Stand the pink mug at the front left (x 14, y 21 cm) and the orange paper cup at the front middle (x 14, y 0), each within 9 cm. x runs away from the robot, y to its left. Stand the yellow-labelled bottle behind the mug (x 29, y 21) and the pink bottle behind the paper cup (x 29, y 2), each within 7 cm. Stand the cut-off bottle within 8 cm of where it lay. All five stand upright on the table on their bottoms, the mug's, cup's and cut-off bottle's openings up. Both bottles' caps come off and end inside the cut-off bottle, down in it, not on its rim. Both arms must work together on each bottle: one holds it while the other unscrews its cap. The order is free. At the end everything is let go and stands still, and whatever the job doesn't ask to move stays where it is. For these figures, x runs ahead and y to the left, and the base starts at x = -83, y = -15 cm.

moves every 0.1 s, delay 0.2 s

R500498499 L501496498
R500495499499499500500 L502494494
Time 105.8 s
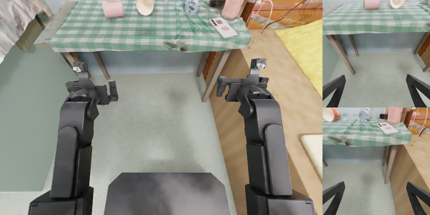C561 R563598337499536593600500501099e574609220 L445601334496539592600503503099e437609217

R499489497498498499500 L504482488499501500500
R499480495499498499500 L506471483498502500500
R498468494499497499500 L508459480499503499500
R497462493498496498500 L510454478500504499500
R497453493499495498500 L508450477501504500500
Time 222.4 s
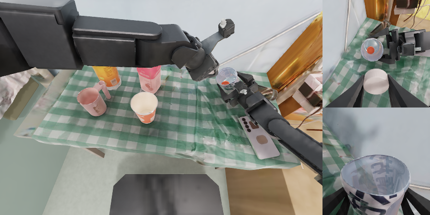C560 R562605342459507591569438537070e624579238 L540581328571566525531502405036e432529308

R505513492503502486500 L511514503501500497500
R506514493502503490500 L510512501501501498500
R503513494500502494500 L507508500
R503514495499502495500 L505508498500500499500
R502514494500501493500 L506506498
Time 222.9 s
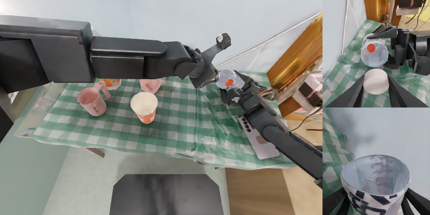C560 R563604342463504593554419525070e624579238 L544589329574562526532501405036e435537307

R502515494499502493500 L507509498
R503515494499502493500 L508508498500501499500
R502514494500501494500 L507508498
R503515495500501494500 L506508498500501499500
R503516495498501496500 L505505498
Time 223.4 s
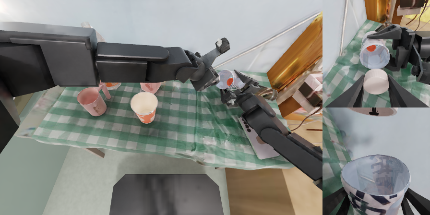C560 R563603341464502593546413520070e623579238 L546592330575560527533501406036e436540307

R505517496496502498500 L504503497
R505517496496502498500 L504501497
R504516496497501498500 L504501496
R504516496497501498500 L504500496
R505516496496501498500 L504500496
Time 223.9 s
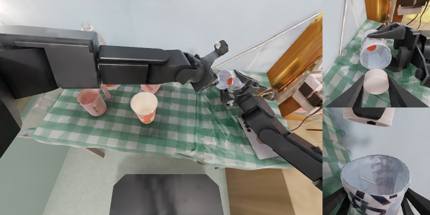C560 R562603341465501594543412517070e623579238 L546594330576559527533501405036e437541307

R505516496496501498500 L504500496
R505515496497501499500 L504500496
R505515496497501499500 L504500496
R505516496496501498500 L504500497
R505516496496501498500 L502500498
R505515496497501498500
R505515496497501498500
R505516496496502498500
R506516496496502498500 L508502503
R504515496497501499500 L516505506
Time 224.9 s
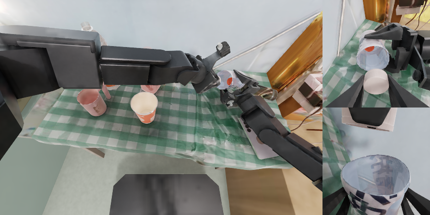C560 R562603341465501594543412517070e623579238 L547594329576559526532501405036e438541307

R504515496497501499500 L515504505
R504516496496501498500 L511506505
R505516496496501498500 L508507507
R505515496497501498500 L509508507
R505515496497501498500 L509505504
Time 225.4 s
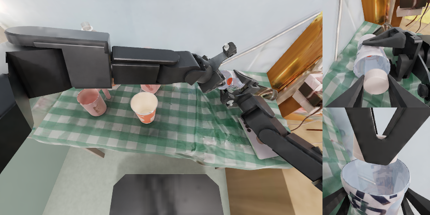C560 R562603341465501594543412517070e623580238 L553596332576559526531501405036e444542308

R505516496497501498500 L506504504
R505516496497501498500 L505504504
R505516496496501498500 L506504504
R505516496496501498500 L507504503
R505515496497501498500 L505503502
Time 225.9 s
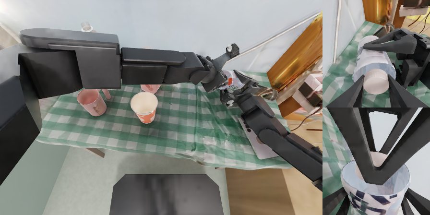C560 R562603341465501594543412517070e623580238 L556599334576559526532501405036e448544308

R505515496497501498500 L502502501
R505515496497501498500
R505515496497501498500
R505516496496501498500
R505516496496501498500
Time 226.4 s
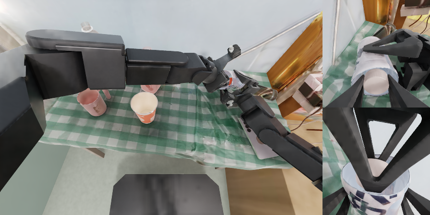C560 R562603341465501594543412517070e623580238 L558600334576559526532501405036e450544308

R505515496497501498500
R505515496497501498500
R505516496496501498500
R505516496496501498500
R505515496497501498500
R505515496497501498500
R505515496497501498500
R505516496497501498500
R505516496496501498500 L500499500500500501514
R506516496496501498500 L500499500500500501510
R505515496497501498500 L501498501500500500506
R505515496497501498500 L500497501
R505516496496501498500 L500498501
R505515496496501498500 L500497501
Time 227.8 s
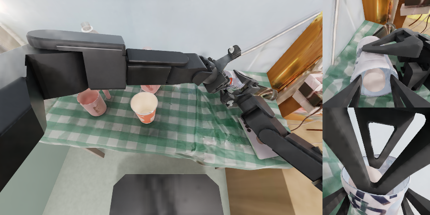C560 R562603341465501594543412517070e623580238 L558600334576560526532501405046e450544308

R505515496497501498500 L497495499
R505514496497501498500 L493493497
R505515496496501499500 L483486494
R505515496497501499500 L476478488
R506515496496502501500 L468474485500500500500
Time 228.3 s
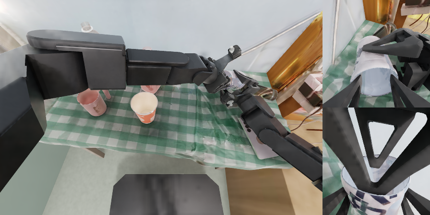C560 R562603341465501594543412517070e623580238 L557600334575560527533501405046e449544308

R506516496495503503500 L466471490501498500500
R505516496495503503500 L471472495
R504517495494503505500 L470474494501497499500e465493493
R506517496493503508500 L466474494500495500500e463494490
R506515497494504509500 L463473491500495500500
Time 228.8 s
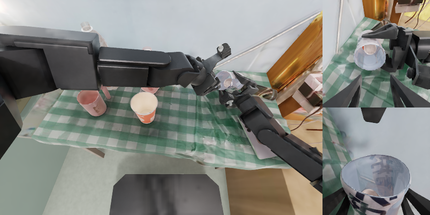C560 R562605341466502594549415520070e622581237 L544593327573562527535500406046e434541306

R506515497494504509500 L462476490500495501500
R505516496493504510500 L464474488500496500500
R506516496493504510500 L464473490501496500500
R505514496495503506500 L476478496
R505514496495503505500 L476478496501498500500e475492489
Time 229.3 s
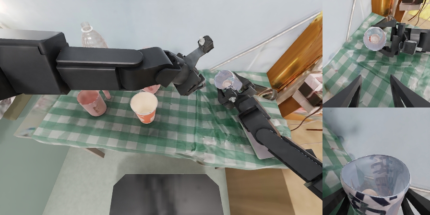C560 R562606341469502595564427522070e620583236 L529586322570564532542499409046e421539302

R505515496494504509500 L470477494500496500500e470492485
R505515495493504510500 L461474493501494500500
R504515495494502506500 L473482494501497500500
R504513495495502506500 L477481492501497500500
R505513497494504509500 L470477493500495501500
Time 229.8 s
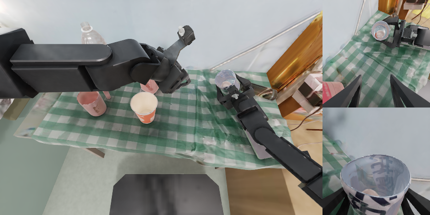C560 R562607341472503596576439524070e617586235 L516578319567565536547500412046e408535295

R503514496493504510500 L462472491501495500500
R502514495493503512500 L463472494502495500500
R503512495494504512500 L469476492501496501500
R503511495494504510500 L475478494502497501500e477491480
R501512495493503512500 L480481495502498500500e481494483
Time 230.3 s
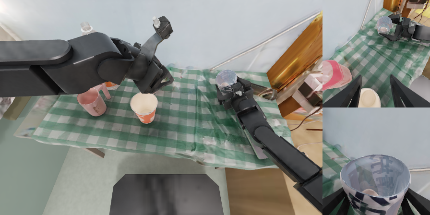C560 R563609342476505597586455524070e615588233 L504572315563567539553499415046e398531289

R502512495492504515500 L483485497502497499500
R503512495492505516500 L488492497
R500512495493504517500 L492494498
R501514495493504515500 L494495499
R503515495493504513500 L494495500
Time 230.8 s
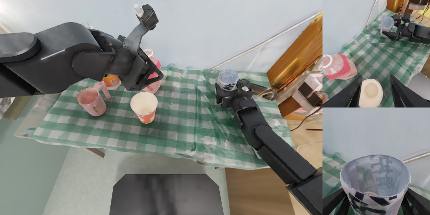C560 R563610342480508598596482521070e611591231 L498567314562566542555501417046e393529284

R503517494494503508500 L494495499
R502519494496501502500e493504492 L494495500
R503521495496501500500 L494495500
R505524495496502500500 L494495500
R506526494495502499500 L494495500
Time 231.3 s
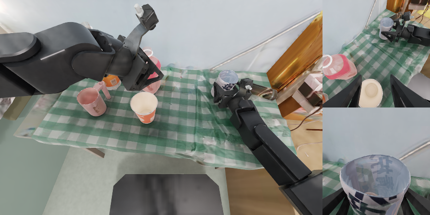C560 R561611343481508598598499519070e608594229 L498567313562566542555501417046e393529284

R506524494495501499500 L494495500
R505520494495501499500 L495496500
R506519494495501499500 L497497500
R506518494496501499500 L499498500
R506518494496501498500
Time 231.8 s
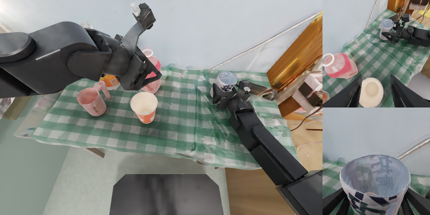C560 R561613343481508598598500519070e606595229 L497566313562566543556501417046e392529283

R506518494495501498500
R506518494495501499500
R506517494496501499500
R506517494496501499500
R506517494496501499500
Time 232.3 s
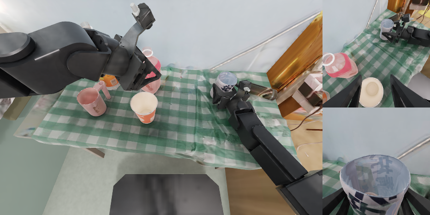C560 R562613343481508598598500519070e606595229 L497566313562566543556501417046e392529283

R506517494496502498500
R506518494495502498500
R505518494495501499500
R504517494496501499500
R505517494496501499500
R505517494496501499500
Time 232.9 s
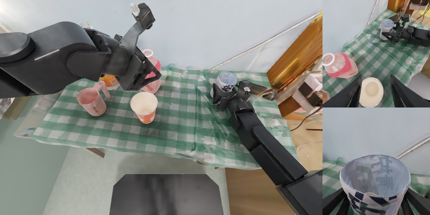C560 R562613343482508598598500518070e606595229 L497566313562566543556501417046e392529283

R505517494496501499530
R505517494495501499530
R505517494495501499520
R505516494496501499500
R505516494496501499500
R505516494496501499500
